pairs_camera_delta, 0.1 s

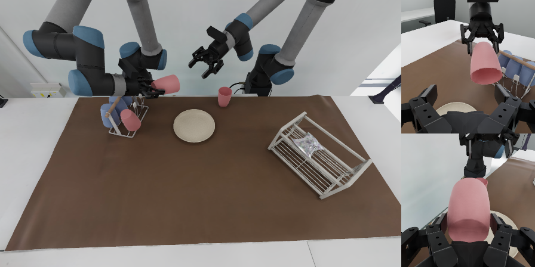R -181 -194 749, 64 -16 75, 64 65 -41, 62. L -17 -267 765, -71 71 3, -63 -65 43, 85. Camera 801, 2 -57 -82

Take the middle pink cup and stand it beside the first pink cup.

R: position x=+46 y=+12 z=-15 rotation rx=+15.5 ry=+16.4 rz=-10.3 grip=-40 | L: position x=-10 y=+2 z=-21 rotation rx=-4.0 ry=-4.2 rz=+2.2 grip=+1
